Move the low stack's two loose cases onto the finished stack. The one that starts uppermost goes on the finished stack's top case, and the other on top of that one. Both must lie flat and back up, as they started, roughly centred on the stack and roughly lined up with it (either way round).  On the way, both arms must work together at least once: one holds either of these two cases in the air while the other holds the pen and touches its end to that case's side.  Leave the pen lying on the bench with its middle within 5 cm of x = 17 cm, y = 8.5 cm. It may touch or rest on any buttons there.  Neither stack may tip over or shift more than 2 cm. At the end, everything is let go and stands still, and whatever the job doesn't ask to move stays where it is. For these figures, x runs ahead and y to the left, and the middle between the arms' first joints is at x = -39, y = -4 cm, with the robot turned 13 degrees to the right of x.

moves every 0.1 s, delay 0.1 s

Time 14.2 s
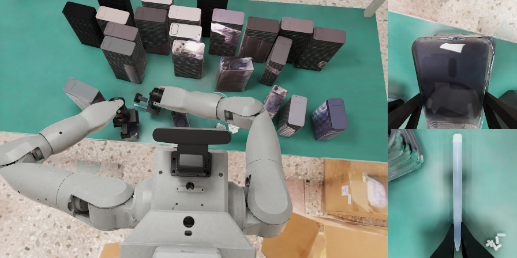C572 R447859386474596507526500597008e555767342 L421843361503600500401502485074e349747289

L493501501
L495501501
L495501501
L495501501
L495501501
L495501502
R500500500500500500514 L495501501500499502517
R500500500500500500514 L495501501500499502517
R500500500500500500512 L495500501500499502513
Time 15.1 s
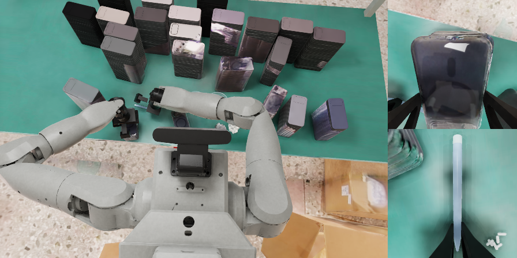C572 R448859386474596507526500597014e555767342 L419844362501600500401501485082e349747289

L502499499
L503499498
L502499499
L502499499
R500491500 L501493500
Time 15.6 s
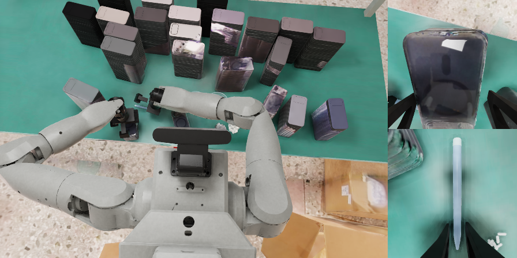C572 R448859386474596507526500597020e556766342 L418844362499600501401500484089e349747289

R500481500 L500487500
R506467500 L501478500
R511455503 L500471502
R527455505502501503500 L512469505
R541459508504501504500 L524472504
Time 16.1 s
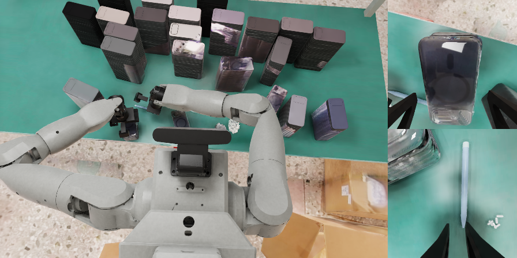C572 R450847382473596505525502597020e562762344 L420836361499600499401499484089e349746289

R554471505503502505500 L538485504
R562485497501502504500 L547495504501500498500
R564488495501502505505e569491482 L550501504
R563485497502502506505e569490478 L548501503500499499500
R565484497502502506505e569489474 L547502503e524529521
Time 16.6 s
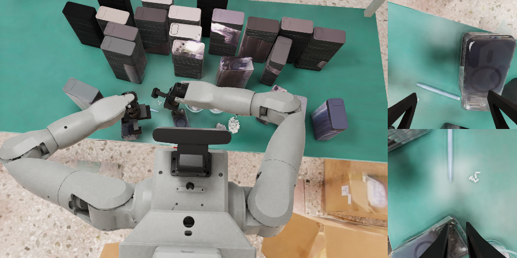C572 R472836382467594509527501596023e588755341 L436831362499600500402499482089e354751297

R568482497502502506500e570487469 L548502503500499499500e525529521
R570482497502502506500e570486465 L549503502500498498500
R572482496502502506500e569485459 L547506500
R574481496502502506500e568485455 L545504503500499499500
R575482495502502507500e566485450 L546502503500498499500
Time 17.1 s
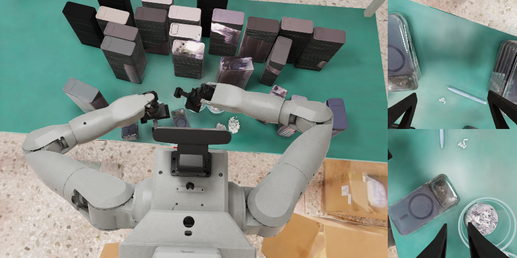C572 R496830380460591512528500596026e612750329 L458831363500600500402500479089e366762307

R577482494502502507500e565484445 L546502503
R579482493502502507500e562483441 L546502503500499499500
R579482493502502506500e558482439 L543502504
R579482493502502506500e554481438 L539501504500499500500
R568485493502502505500e544484445 L529501503e521502520
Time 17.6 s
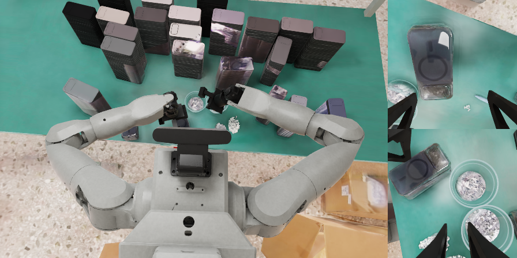C572 R521823378453587514530500595026e632745312 L478833363500600499403500475089e380771316

R557488494502502504500e534487454 L523500503501499500500e514496518
R535494495e520492471 L511497505
R515500497 L504496507
R497501499 L501498503
R493499499
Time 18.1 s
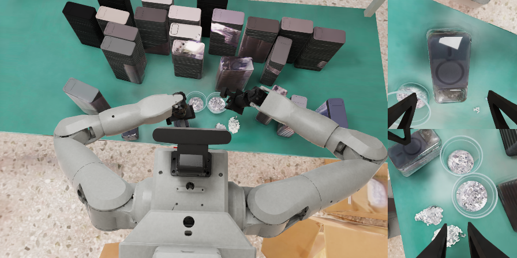C572 R539819376450585517532500595026e643741296 L485833363499600500403499475089e385771321

R496500499
R498500500
hold
hold
hold
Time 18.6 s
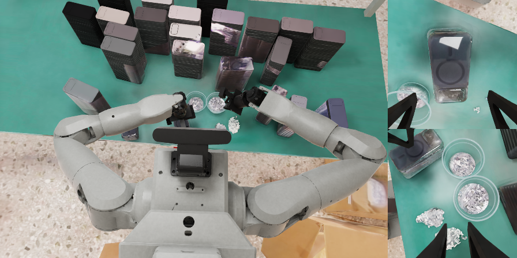C572 R538819376450585517532500595026e643741297 L485833363499600500403499475089e386772321

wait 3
L502510502
L503520504
L503530505
L504537499
L504532496
L502524497e505504500
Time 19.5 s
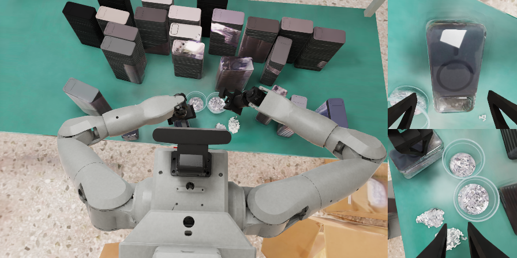C572 R538819376450585517532500595026e643741297 L486844366500600501404500473089e388774320

L502517499e503501501
L501513501
L501506502
L501502499
hold
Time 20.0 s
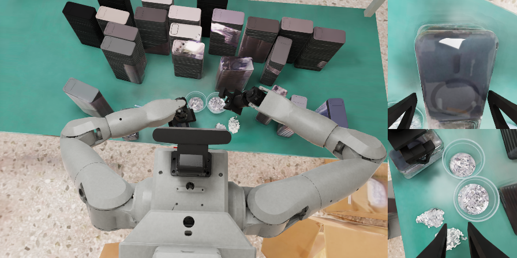C572 R538819376450585517532500595026e643741297 L486851365500600500404500473089e390776320

hold
L501500499499502500474
L501500499499502500474
L501500499500501500485
L501500500500500500490
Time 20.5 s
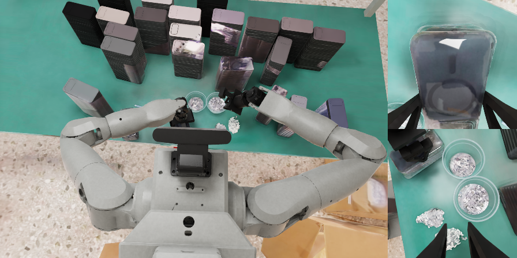C572 R538819376450585517532500595026e643741297 L486851365500600500403500474074e390776320

L501500500500500500490
L501500500500500500490
L501492500
L500484500
L495470500
L490457503
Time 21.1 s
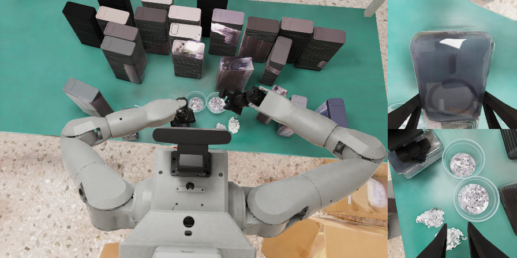C572 R538819376450585517532500595026e643741297 L487848363500600499403500476074e389775320

L470458505501501500490
L454465504501502500490
L439475501500503501490
L435481500501502502490
L437484500501502502490
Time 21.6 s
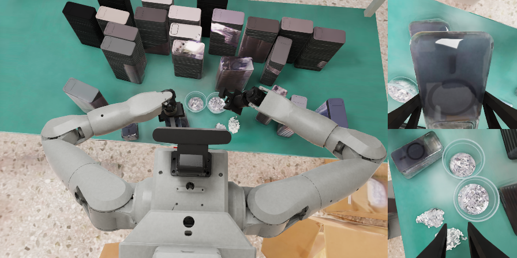C572 R538819376450585517532500595026e643741297 L472831365501600500402501480074e375764317

L441483498500503501490
L453486499
L463488502501501501490
L481493501
L494497499
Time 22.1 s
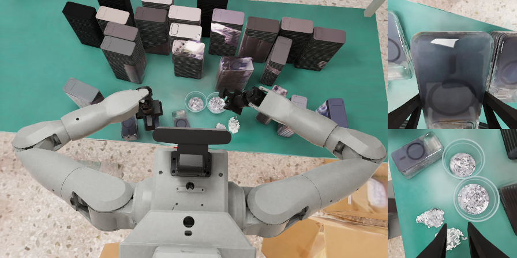C572 R538819376450585517532500595026e643741297 L449825365499600500401499484074e360753307

hold
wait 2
L489501499
L479504498
L460508496
L449510495
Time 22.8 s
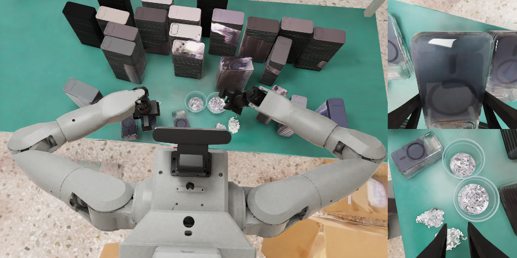C572 R538819376450585517532500595026e643741297 L446825364501600501401501486074e357751303

L442513493
L441514493
L453522494
L463530494
L481529494
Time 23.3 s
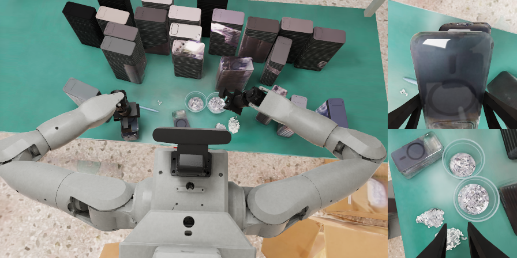C572 R538819376450585517532500595026e643741297 L421833365500600502401500484074e349744291

L493523494
L499515498
L501512500e503510499
L501507501e502507498
L500505498
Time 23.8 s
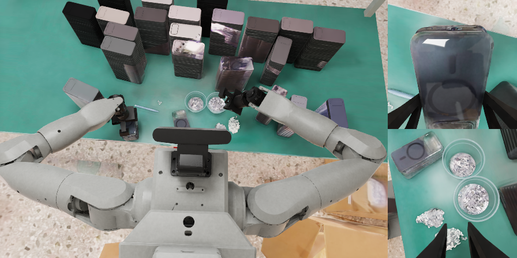C572 R538819376450585517532500595026e643741297 L419840364500600501401500484074e349746290

L499505494
L499502498
hold
hold
hold
L500500500500500500517
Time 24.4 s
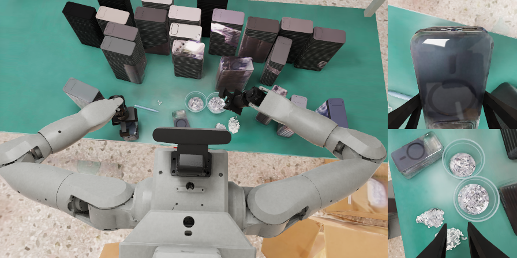C572 R538819376450585517532500595026e643741297 L419841363500600501401500484074e349746290

L500500500500500500517
L500500500500500500513
hold
hold
hold
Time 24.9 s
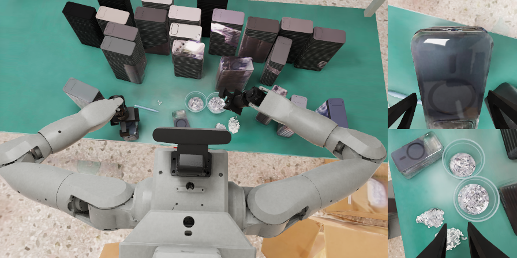C572 R538819376450585517532500595026e643741297 L419841363500600501401500484089e349746289

hold
L500489500
L500479500
L499462498
L497449499
L497453499
L497464498
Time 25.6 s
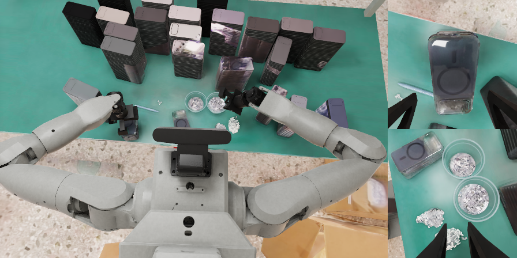C572 R538819376450585517532500595026e643741297 L420827361500600500401500485089e347742288

L498482498
L498494498
L498499499
L498500499
L498500499
L498500499
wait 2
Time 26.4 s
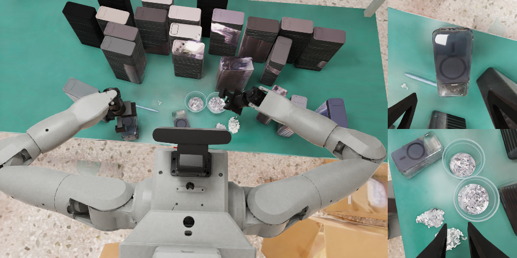C572 R538819376450585517532500595026e643741297 L420820361500600501401500484089e345738287

hold
hold
hold
hold
hold
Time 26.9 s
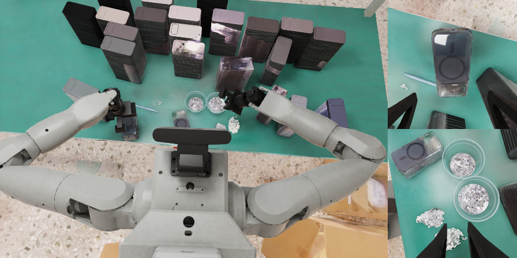C572 R538819376450585517532500595026e643741297 L420820361500600501401500484089e345738287

hold
hold
hold
hold
hold
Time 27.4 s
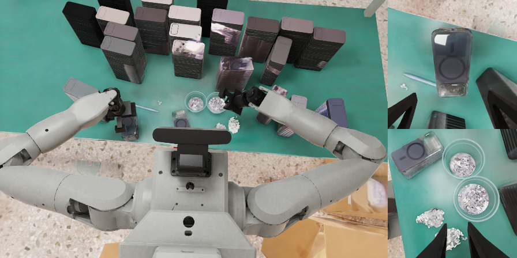C572 R538819376450585517532500595026e643741297 L420820361500600501401500484089e345738287

hold
hold
hold
hold
hold
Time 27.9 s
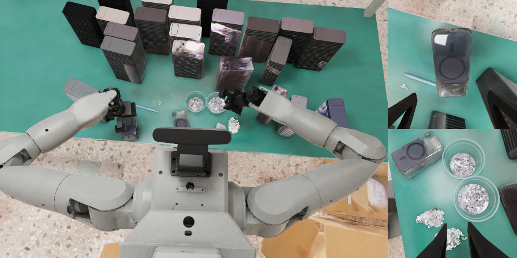C572 R538819376450585517532500595026e643741297 L420820361500600501401500484089e345738287

done
